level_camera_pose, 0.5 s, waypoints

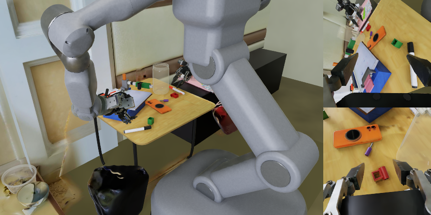R 80 630 1441, -63 72 -30, -49 -7 87, 57. L -124 572 1053, 48 43 77, 23 78 -58, 88. Camera 713, 0 48 88, 100 0 0
R520657610437572470451493587057 L469643513548543577523578442088

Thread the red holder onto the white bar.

R522661614446575463440496580058
